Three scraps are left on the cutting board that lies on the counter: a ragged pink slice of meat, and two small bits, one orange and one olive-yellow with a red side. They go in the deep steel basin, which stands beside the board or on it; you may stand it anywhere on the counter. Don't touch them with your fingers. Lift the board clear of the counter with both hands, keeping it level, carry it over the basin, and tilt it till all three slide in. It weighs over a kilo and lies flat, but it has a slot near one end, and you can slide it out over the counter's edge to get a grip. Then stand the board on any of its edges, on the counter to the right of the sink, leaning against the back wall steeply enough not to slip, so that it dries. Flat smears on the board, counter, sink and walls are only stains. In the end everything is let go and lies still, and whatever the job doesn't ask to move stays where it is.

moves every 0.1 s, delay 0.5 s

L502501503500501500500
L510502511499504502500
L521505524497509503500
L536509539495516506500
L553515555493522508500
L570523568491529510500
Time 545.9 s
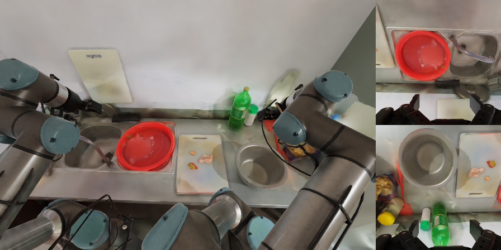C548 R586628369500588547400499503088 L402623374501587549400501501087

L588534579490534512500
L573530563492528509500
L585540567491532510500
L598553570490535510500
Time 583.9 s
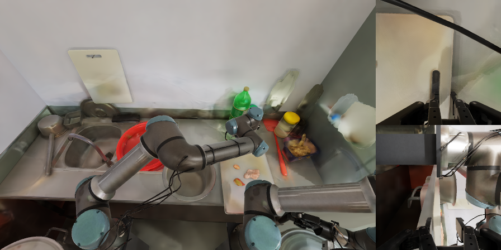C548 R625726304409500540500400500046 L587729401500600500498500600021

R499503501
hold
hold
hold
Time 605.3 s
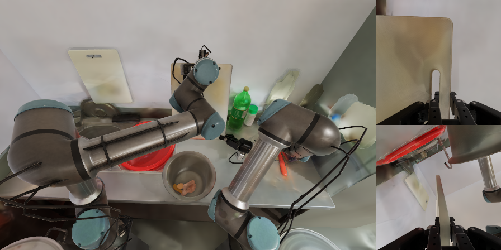C548 R545683393408466518498458409018 L518602433503542591497409542021

R505500524510500499490 L504488496510499499490
R504500521508500499490 L503489497509499499490
R504500521508500499490 L503489496509499499490
R505499521508500499490 L503490496509500499490
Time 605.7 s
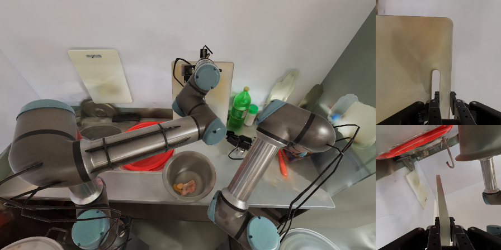C548 R546683398408465516497464407018 L519599432503536593497407536021

R505499522509500499490 L503490496509500499490
R505499523509500500490 L503490496509500499490
R505499524510500500490 L504490495509500499490
R505499521508500500490 L503491496508500500490
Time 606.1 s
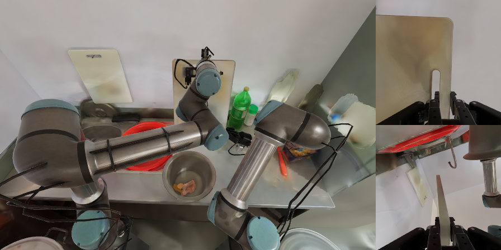C548 R547682403408464513497471404018 L520597431503528596496404528021

R504500516506500500490 L502493497506500500490
R503500512504501499490 L501494498505500500490
R502501507503501499528 L500496499503499500490
R502501504502501499528 L500497499
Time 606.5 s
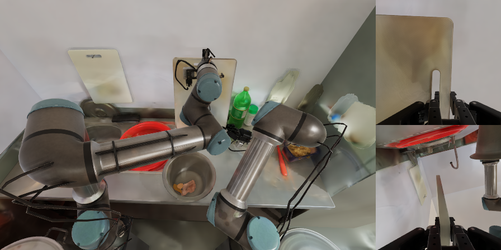C548 R549682408408463511497478402018 L521594430504521598496402521021

R503502503501501499528
R504502502500500500528
R510502501500500500518 L502501501
R515503500 L502503503
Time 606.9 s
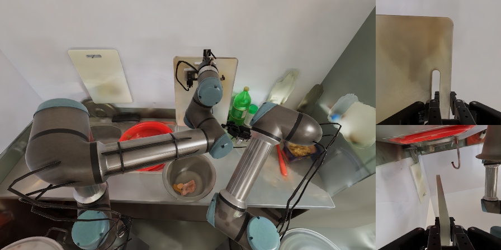C548 R549681412408463509497483401018 L521593429504517599497401517021

R520503500 L502504504
R523504500 L502505505
R521504500 L501505505
R516500496496502496500 L502508508
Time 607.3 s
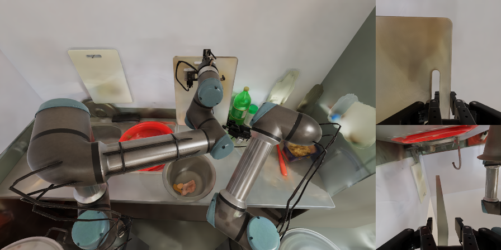C548 R550682412408463509497484401045 L521592429503516599496401516021

R512496492491504492500 L503511511499501500490
R508493490489505490500 L503513512
R506489488486506488500 L504515514498501500490
R505488486485507487500 L504516515
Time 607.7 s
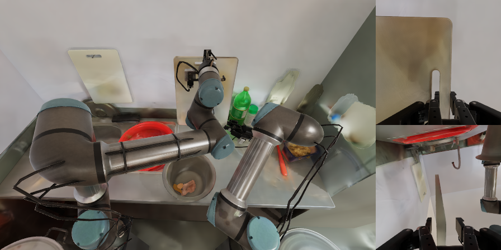C548 R555682412408463509497484401046 L521593430503516599496401516021

R504488487485507487500 L504516515498500501490
R504488486484507487500 L504516515
R504488486484508486500 L504517516
R504488487485507487500 L504516515498500501490
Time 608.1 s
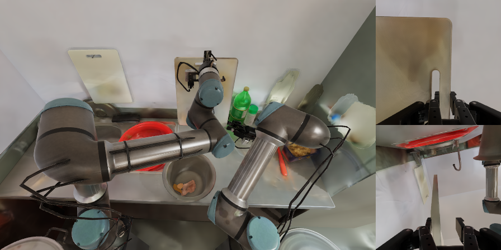C548 R557681410406469513494478403046 L522596432504516599496401516021

R504488486484508487500 L504517516
R505487486484508486500 L504517516
R505488486485507487500 L503516515498500500490
R505488486484507487500 L503517515
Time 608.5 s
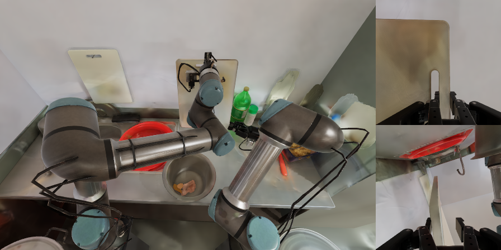C548 R558679407404482521486467407046 L523599435504517598497402518021

R505488485484508486500 L504517516498500500490
R504488486484507487500 L503517515
R505488486484508487500 L504517516498500501490
R505487485484508486500 L504517516
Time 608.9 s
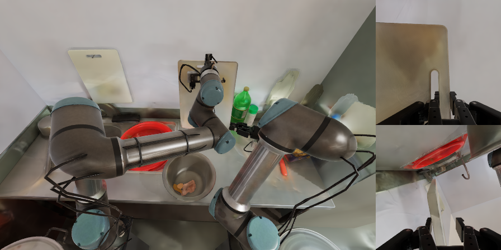C548 R559676404404496528476457413046 L524603439504519598497402519021

R505488486485507487500 L504516515
R505488486484508487500 L504516515498500501490
R505488485484508486500 L504516516
R505489486485507487500 L504516515
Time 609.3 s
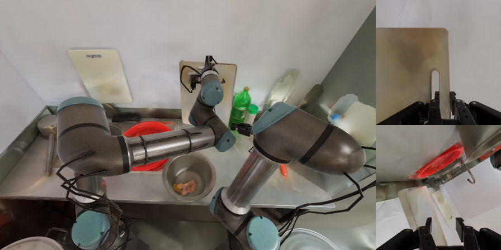C548 R560673400406511533466450420046 L525607442503520598498402520021

R505488485484508487500 L504517515498500500490
R505487485484508486500 L504517516
R505488486485507487500 L504516515498500500490
R505488485484508487500 L504516515
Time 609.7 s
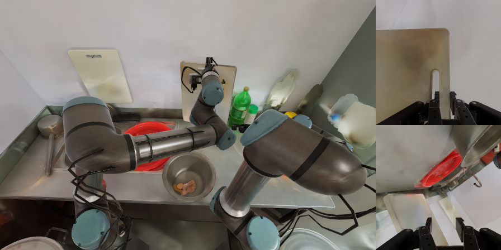C548 R561670397410525536456444430046 L526611446503521598498402521021

R506487485484508486500 L504517516498500501490
R505488486485507487500 L503516515
R505488485485507487500 L504516516
R505487485484507486500 L504517516498500501490
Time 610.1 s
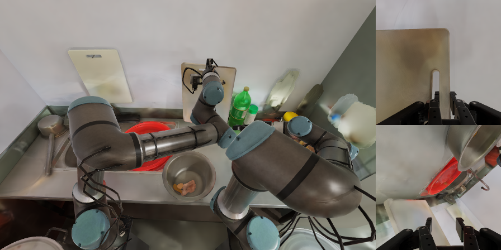C548 R562667393416540536446441440046 L527615449503523597499403523021

R505487486485507487500 L504516515
R506486485485508486500 L504516515
R506486485484508486500 L504517516498500500490
R506487486486507487500 L503516515
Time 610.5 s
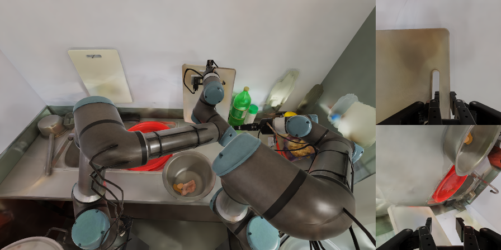C548 R563665389423554535436440451046 L528618453503524597499403524021

R506486485485507487500 L503516515498500500490
R506486485485507486500 L504517515
R505486485485507487500 L504516515498500501490
R505486486486507487500 L504516515
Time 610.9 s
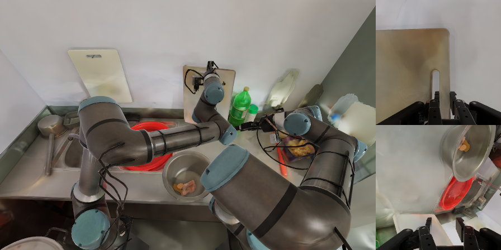C548 R564662385432566531427442463046 L529622456503525597500403525021

R505487487487507488500 L503515514
R505488488488506489500 L503515513498501501490
R504489489489506490500 L502513512
R504489490490505491500 L502513510
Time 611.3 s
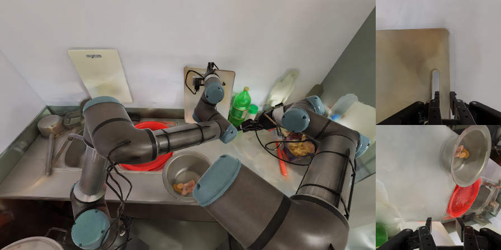C548 R566659382441577525419447474046 L530626460503526596500404526021

R503490490490505491500 L501512509
R503491491491504492500 L501511508
R503492492492504493500 L501510507
R502492493493504493500 L501510507
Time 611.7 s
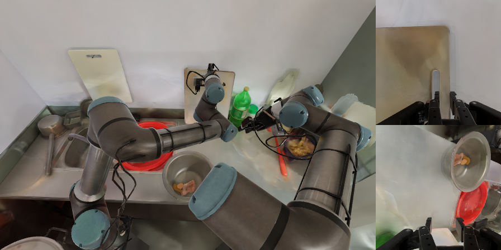C548 R567656378450585519413453484046 L531629463503527596501404527021

R502493494494503494500 L501509506
R502494495495503495500 L500508505
R502495496495503496500 L500507504
R501495496496502496500 L500506503
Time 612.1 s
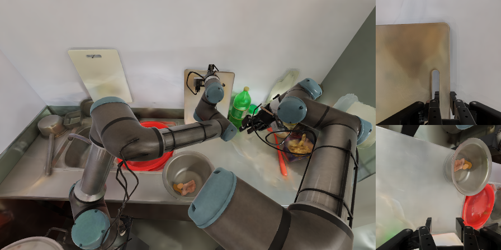C548 R568654376457589513410458491046 L532632464503528596501404528021

R501496496496502496500 L499506503
R501496497496502497500 L499506502
R501496497497502497500 L499506502
R501496497497502497500 L499506502
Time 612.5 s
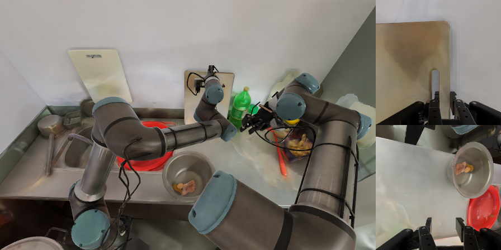C548 R568653374462592509408462495046 L532634466504528596501404528021

R501496497497502497500 L499506502
R501496498497502497500 L499506502
R501496498497502497500 L499506502499500500490
R501497498497502498500 L499506502
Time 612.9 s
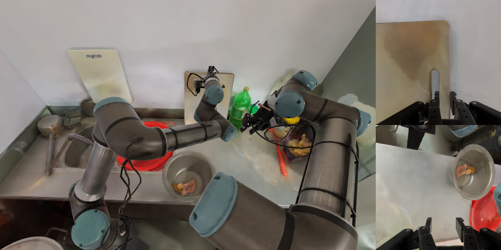C548 R568652373465593506407465498046 L532635466504528596501404528021

R501497498497502498500 L499507501
R501497498497502498500 L499507501
R501497498498502498500 L499507501
R501496498498502497500 L499507502
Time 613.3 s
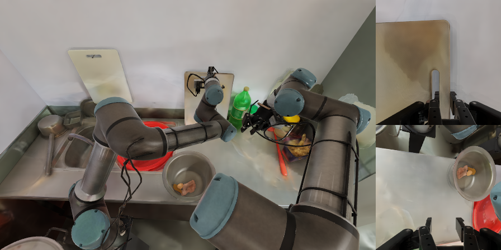C548 R569651372467594504406467500046 L532635466504528596501404528021

R501497498498501498500 L499507502
R500497499 L499507502
R500498499 L499507501
L499506501
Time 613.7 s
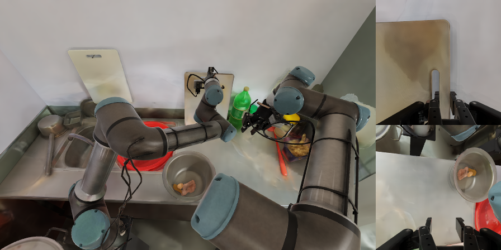C548 R569651372469595502405469502046 L532636466504528596501404528021

L499505501
L499504501
L500504500
L500504500
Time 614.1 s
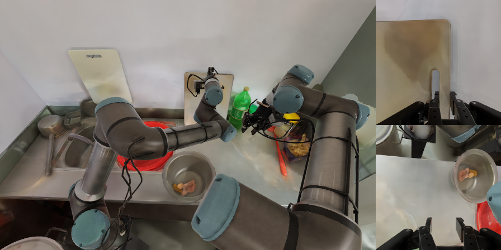C548 R569650371470595501405470503046 L532636467504528596500404528021

L500504500
L500500500
L500496500
L500496500
L500496500
L500496498499500501514
L500496497
L500496493
L500495490
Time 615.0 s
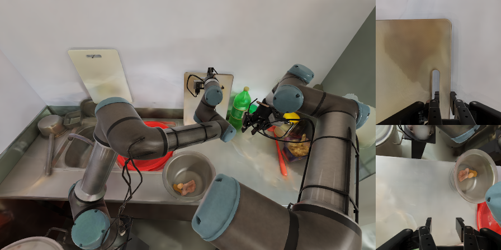C548 R569650371470595501405470503046 L532637467504529596501404529021

L500495485
L501496481500500500489
L500494478501500500490
L500494476501500500490
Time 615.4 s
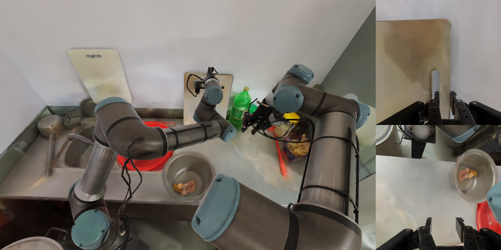C548 R569650371470596501405470503046 L532637467503529596501404529022

L500493477
L500478466500500499518
L499463456500500499521
L499448446500500499521
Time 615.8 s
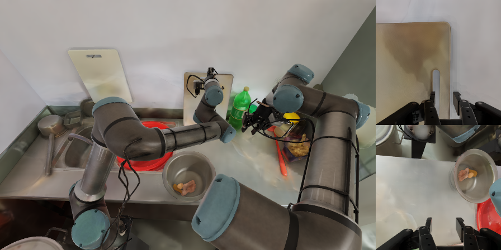C548 R569650371470596501405470503046 L532636463503530595501404530035

L498438440500500500521
L499449453500500500510
L499463467
L499477480
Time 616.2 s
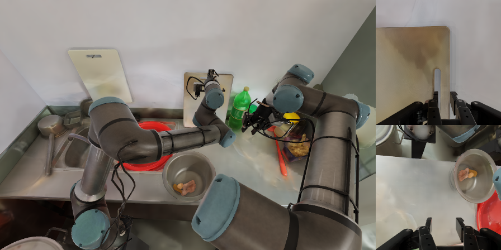C548 R569650371470596501405470503046 L531634457503529596501404529025

L500487489
L500493494
L500496497
hold
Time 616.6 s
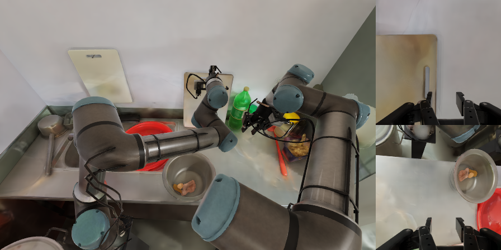C548 R569650371470596501405470503046 L531621445503529596501404529046

hold
hold
L500502502
L500502502
